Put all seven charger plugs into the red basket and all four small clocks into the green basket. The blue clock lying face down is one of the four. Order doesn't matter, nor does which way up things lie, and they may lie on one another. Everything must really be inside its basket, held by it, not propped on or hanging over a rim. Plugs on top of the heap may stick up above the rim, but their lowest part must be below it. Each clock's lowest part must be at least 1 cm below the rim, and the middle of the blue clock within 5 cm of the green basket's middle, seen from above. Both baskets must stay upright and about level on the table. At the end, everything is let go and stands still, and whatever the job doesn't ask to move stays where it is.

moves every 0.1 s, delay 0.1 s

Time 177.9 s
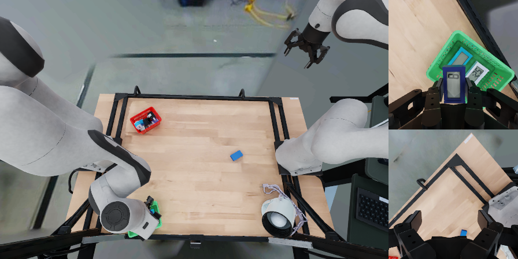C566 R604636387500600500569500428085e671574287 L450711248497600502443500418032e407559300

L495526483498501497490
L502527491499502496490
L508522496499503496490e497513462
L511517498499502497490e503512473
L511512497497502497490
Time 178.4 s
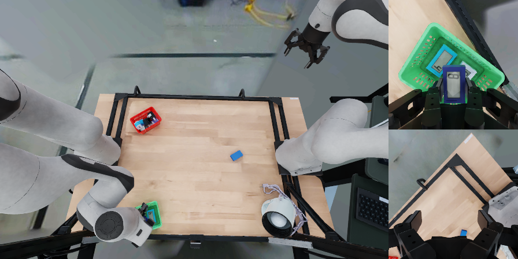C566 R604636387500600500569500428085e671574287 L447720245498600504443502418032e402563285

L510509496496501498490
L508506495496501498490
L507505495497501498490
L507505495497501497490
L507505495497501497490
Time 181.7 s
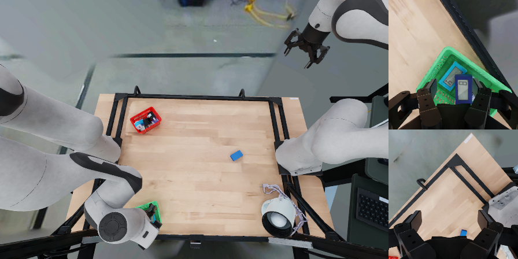C566 R604636387500600500569500428085e671574287 L458712245505600502444504417056e405562290

L518487531498486505500
L522495531499486504500
L526500531500487503500
L530502530501488502500
L534503530502489502500
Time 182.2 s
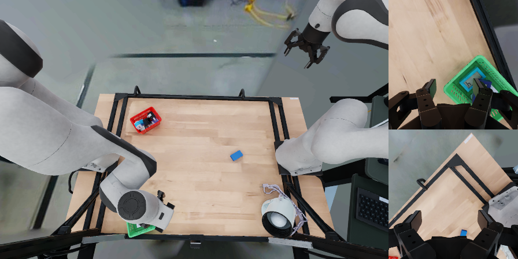C566 R604636387500600500569500428085e671574287 L468709255501600498460498408058e410559301

L538503530503489501500
L540503531503489501500
L541503530503489501500
L540504530503489502500
L540504529503490502500
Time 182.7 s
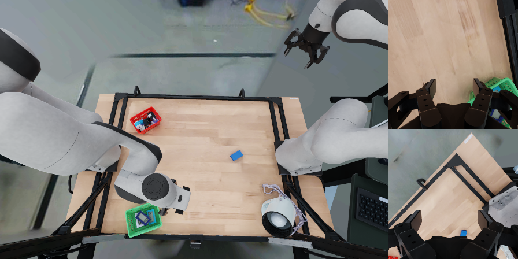C566 R604636387500600500569500428085e671574287 L482709265501600497475498403058e412561296

L540505529503490502500
L540505528503490502500
L540505528503489502500
L540505528503489502500
L540506527503489502500e524516480
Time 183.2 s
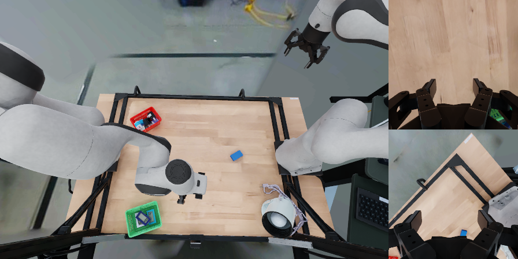C566 R604636387500600500569500428085e671574287 L497709275502600498489498401058e417564289

L540506527502489502500e526517482
L540506527502489502500
L540506528502489503500
L541506527502489503500
L541507527502489503500
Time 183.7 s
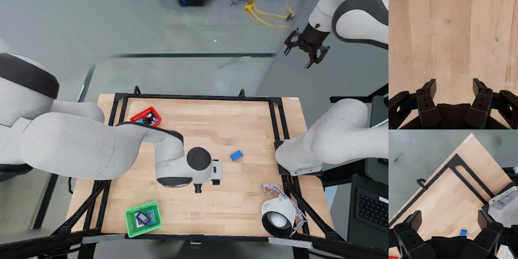C566 R604636387500600500569500428085e671574287 L511709285502600499504499400058e424569285

L542507527501489502500
L541508527501489502500
L541508527501489502500
L541507527501489503500
L542507527501489503500
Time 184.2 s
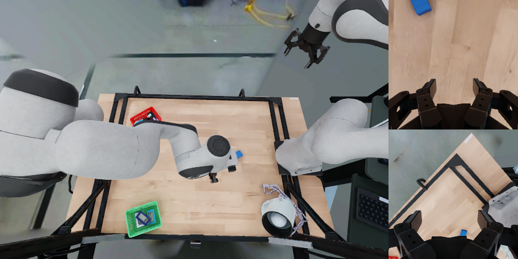C566 R604636387500600500569500428085e671574287 L526709295502600499518498402058e434575282

L543507527502488503500
L543508527502487502500
L543508526502486502500e534529500
L543509526501486502500e534530503
L543508526501486503500
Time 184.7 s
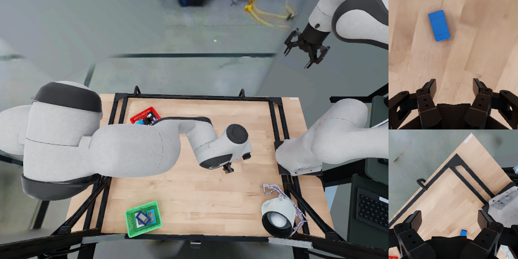C566 R604636387500600500569500428085e671574287 L541710305502600499531499405058e444583282

L542509526501486503500
L539509524501487503500
L532510518501489502500
L526512515501491502500
L521512511501492502500
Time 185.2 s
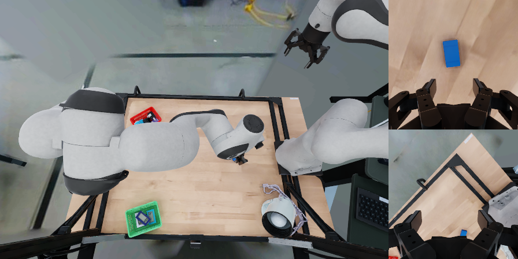C566 R604636387500600500569500428085e671574287 L553711313502600499542498409058e453591284

L518511510501493503500
L516510509501493503500
L513508508501494502500
L511509506501494502500
L509509505500494502500
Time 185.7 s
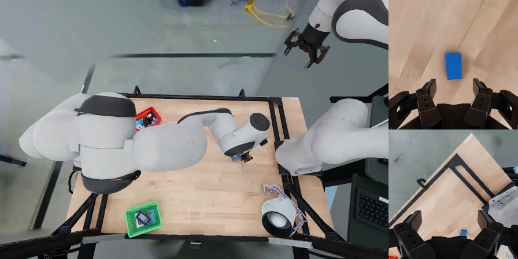C566 R604636387500600500569500428085e671574287 L558714316502600500547499412058e457596285

L508510505500495502500
L508510505500495502500
L506509505500495502500
L504506504500496502500
L503504502501496502500
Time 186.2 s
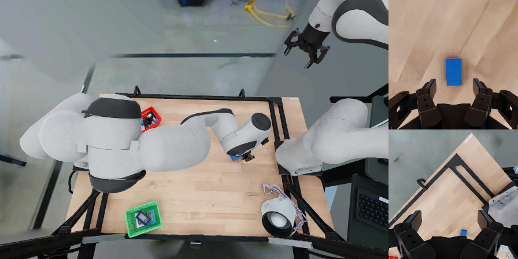C566 R604636387500600500569500428085e671574287 L560716317502600500549499413058e459598286

L502503501501497502500
L502503501500497502500
L501503501500497502500
L501503502501498502500
L501502502
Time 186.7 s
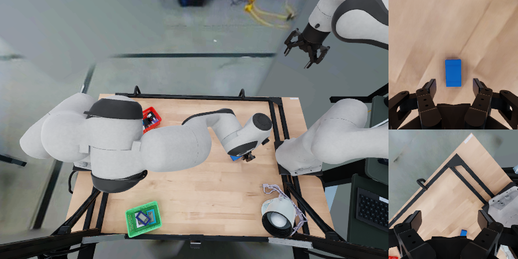C566 R604636387500600500569500428085e671574287 L561717317501600499551499414058e459599286

L500501502
hold
L499499502
L499498502
L499498502
L499498502
L499498501
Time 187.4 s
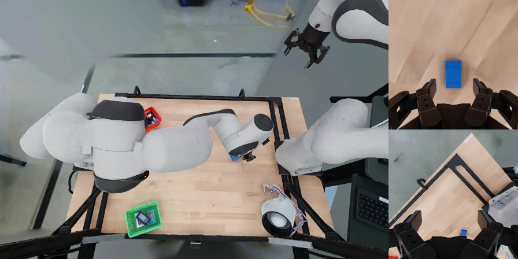C566 R604636387500600500569500428085e671574287 L561717317500600500551500414058e460600286

hold
hold
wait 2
L499509500
L499518500
L499518500
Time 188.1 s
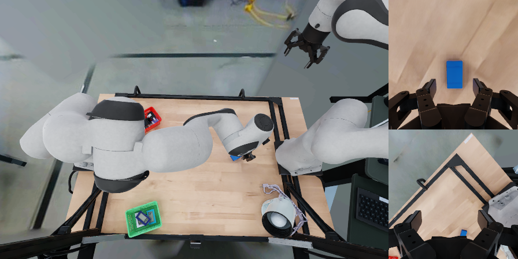C566 R604636387500600500569500428085e671574287 L561717318499600501551501414058e460601286

L500523499
L502524499
L505521499
L507520500499499497500
L508518500499499497500
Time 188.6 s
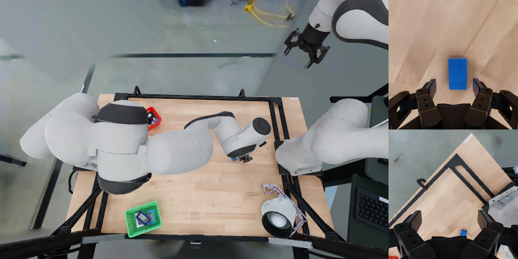C566 R604636387500600500569500428085e671574287 L558724318496600502551503414058e462603285

L509517499498499496500
L509514499498499496500
L509514498498499496500
L508514498498500496500
L508512498498500496500
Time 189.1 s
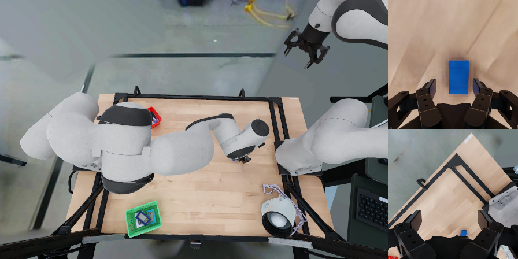C566 R604636387500600500569500428085e671574287 L558727318496600502551503414058e463606286

L508512499498500496500
L508511499499500496500
L508509499499500496500
L508508499498500496500
L508507498498500496500
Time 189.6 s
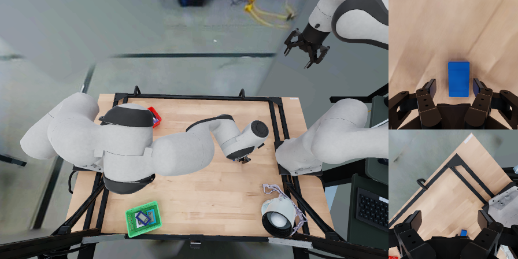C566 R604636387500600500569500428085e671574287 L558729318496600502551504414058e463607286

L508506498498500496500
L506505499499500497460
L504504500499501498460
L502502500499501499460
L501500500500501499460
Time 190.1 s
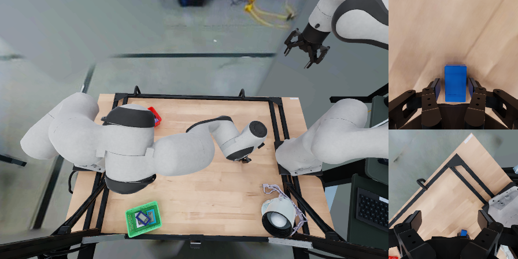C566 R604636387500600500569500428085e671574287 L560731318499600500552501415036e464608286

L500499500500501500464
L499499500500501500469
L499500500500500500469
L499500500500500500469
hold
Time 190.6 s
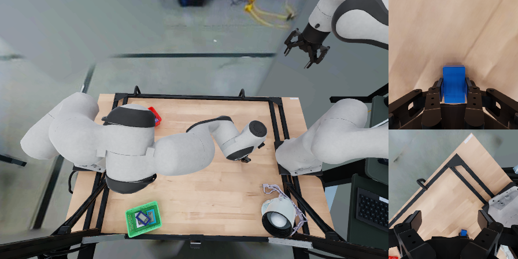C566 R604636387500600500569500428085e671574287 L561730318500600500551500414031e463606286

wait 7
L499483500
L499466500
L490447494
L480433488500502501490
L464440479500503503490
L452453473500503504490
L443472470500502504490
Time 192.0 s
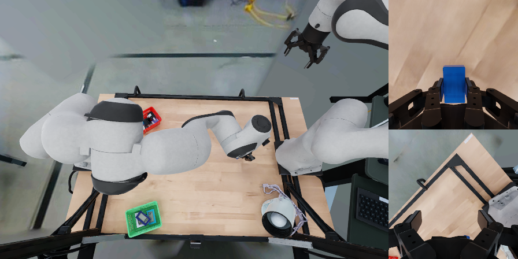C566 R604636387500600500569500428085e671574287 L560713314503600500549498413031e457597284

L439485470500502505490
L440491473501502504490
L442493474501502502490
L444492475e462464500
L445492475501501501490
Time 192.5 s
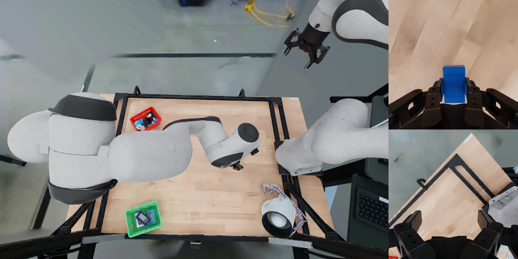C566 R604636387500600500569500428085e671574287 L543712303501600499545499411031e445586280

L446491475501501502490
L446491474501501502490
L447491474501501501490
L448491473501501501490
L447492473500501501490
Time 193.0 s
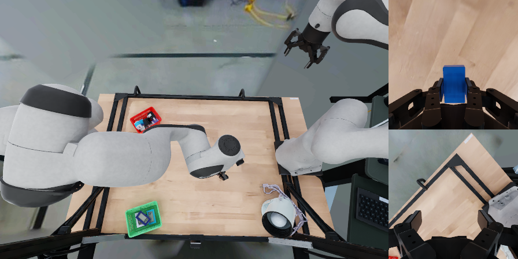C566 R604636387500600500569500428085e671574287 L527711293500600500542500409031e435578279

L448492474500501501490
L448492474500501501490
L448492474500501501490
L449492474500501501490
L449493474500501501490
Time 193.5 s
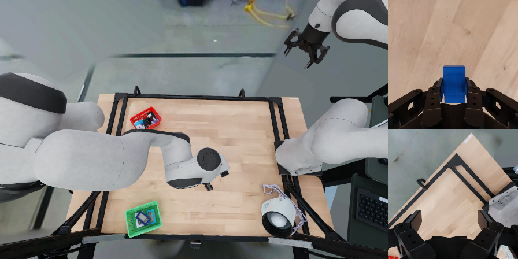C566 R604636387500600500569500428085e671574287 L511711283500600501539500408031e425571280

L449494473500501501490e472476527
L450494473499501501490e474478529
L450494473499501501490
L450494473498501501490
L450495473499501501490
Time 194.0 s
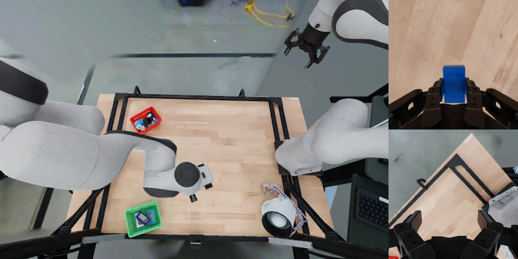C566 R604636387500600500569500428085e671574287 L496710273500600501536501407031e416566285

L449495473499501501490
L450496472499501501490
L450496472498501501490
L450497472498501501490
L450497473498501501490
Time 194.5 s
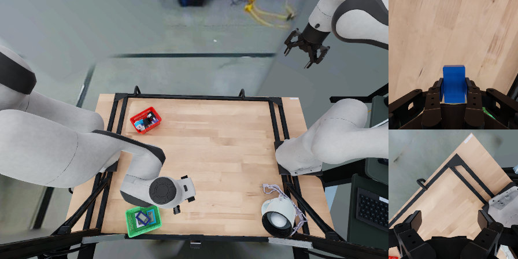C566 R604636387500600500569500428085e671574287 L480710262501600502532502405031e410562291

L450498473
L450498472498501501490
L450499472498501502490
L451499473498501502490
L454500475
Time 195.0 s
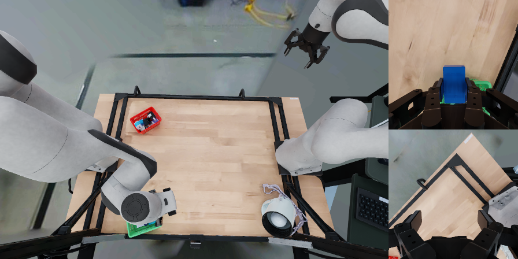C566 R604636387500600500569500428085e671574287 L464710252501600502529501404031e408560298

L457502477498500502490
L461506479499500501490
L466510482499501501490
L475510488
L484515495
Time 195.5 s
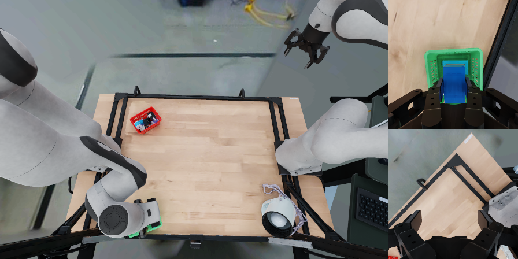C566 R604636387500600500569500428085e671574287 L451711243499600498528499404031e406559297

L492519500
L496518502
L500518504503501498490
L504516503503501499490
L505514501
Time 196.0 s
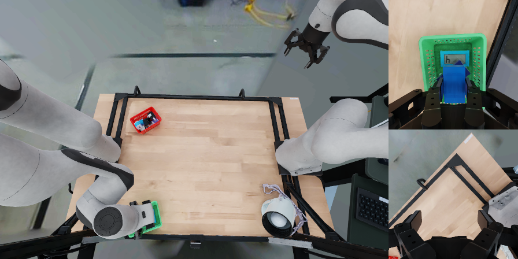C566 R604636387500600500569500428085e671574287 L448716243500600499528499404031e402561289

L505510500
L505509500
L503509499
L503508499
L502508499
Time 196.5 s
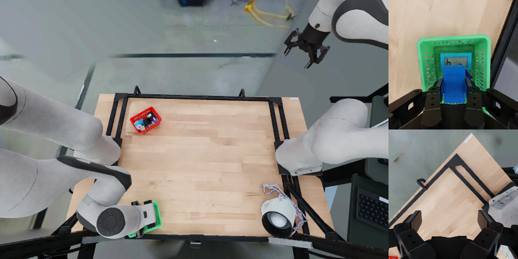C566 R604636387500600500569500428085e671574287 L448719244500600500527500404031e401564283

L502507499
L502506498
L502504498
L503503498
L503502498
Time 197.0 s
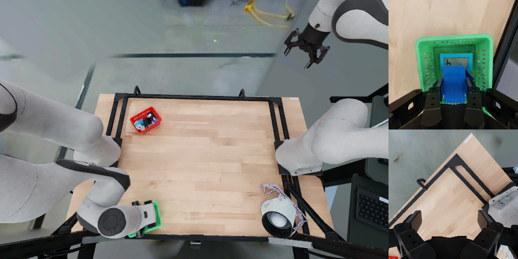C566 R604636387500600500569500428085e671574287 L449721244500600500527500404031e401565281

L502502498500500500515
L501502499500500500515
L500501499501500500515
L500501500501500500508
hold
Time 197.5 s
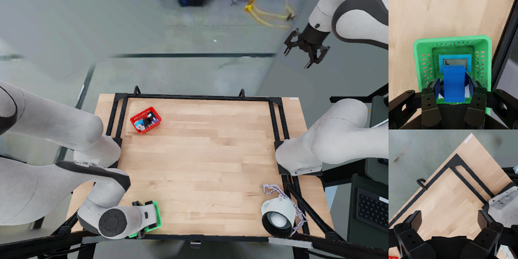C566 R604636387500600500569500428085e671574287 L449721243500600500527500404046e401565280

hold
hold
hold
hold
hold
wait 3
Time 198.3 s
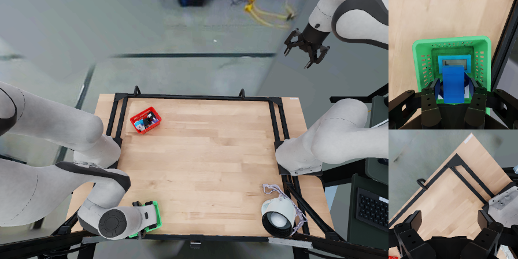C566 R604636387500600500569500428085e671574287 L449721243500600500527500404046e401565280

hold
hold
L499484500
L500467500
L498447499498499501506
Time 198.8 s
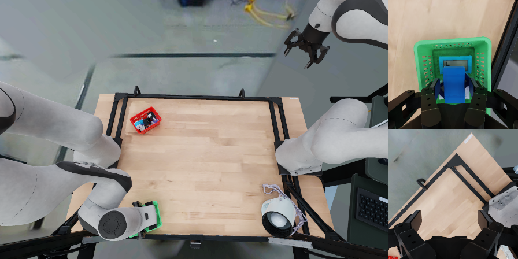C566 R604636387500600500569500428085e671574287 L451719244502600504526503404046e402564285

L490433499496499503506e553476643
L484428500495498505525e555484657
L484421501494498505521e548494661
L489430500492498504529e536500637
L496432498490497502521e522507619
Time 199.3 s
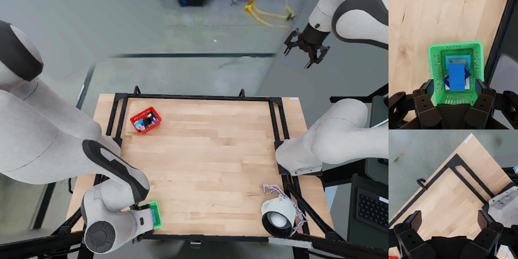C566 R604636387500600500569500428085e671574287 L450703244502600508525508404073e409559309

L498441496490497502512
L495460497493499502500
L493476496496500501500
L494487497
L495493498
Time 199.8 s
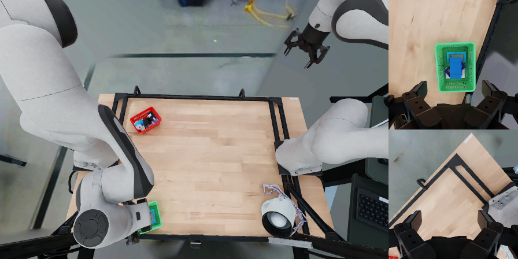C566 R604636387500600500569500428085e671574287 L450690244499600501528502404085e414560333

L497495498
L498495498
L498495499
L499496500
L498497501
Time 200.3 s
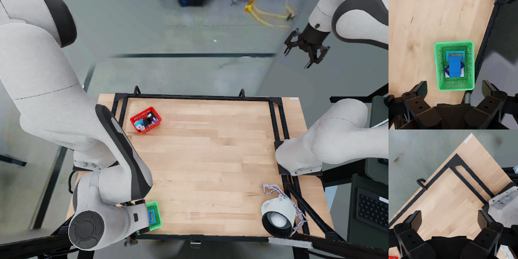C566 R604636387500600500569500428085e671574287 L450688243501600501528501404085e414560334

L498499501
L498500501
L498501500
hold
hold
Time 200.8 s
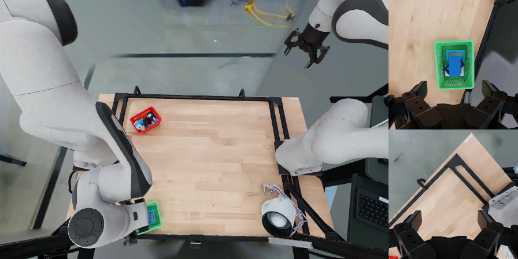C566 R604636387500600500569500428085e671574287 L449688244500600500528500404085e414561336

hold
hold
hold
hold
hold
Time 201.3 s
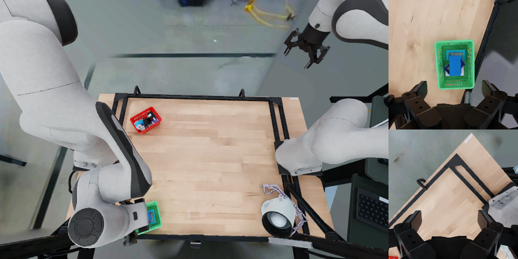C566 R604636387500600500569500428085e671574287 L449688244500600500528500404085e414561336

hold
hold
hold
hold
hold
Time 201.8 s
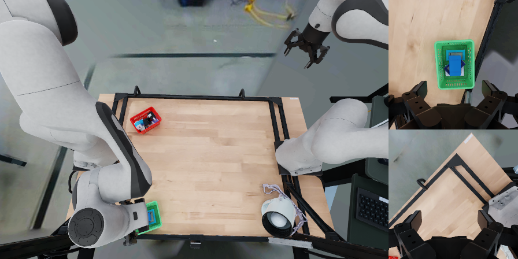C566 R604636387500600500569500428085e671574287 L449688244500600500528500404085e414561336

hold
hold
hold
hold
hold
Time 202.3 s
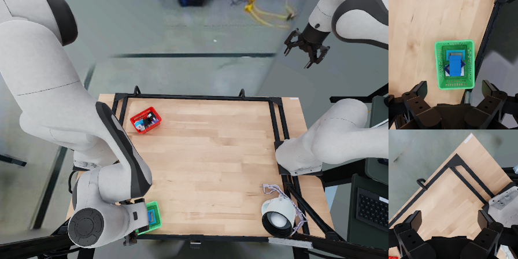C566 R604636387500600500569500428085e671574287 L449688244500600500528500404085e414561336

done
